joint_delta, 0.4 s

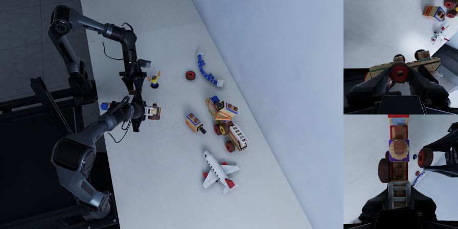R joints 56 89 -53 -4 20 -99, 243 15 167, 40 49 -77, 28 74 61, 31. L joints -8 88 -50 -47 66 -16, 230 124 171, -7 -64 -76, 56 -66 50, 51. Camera 180 -662 1129, 15 54 -83, 97 -26 0

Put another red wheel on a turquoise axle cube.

R500500500500500500487 L480481524475491486489
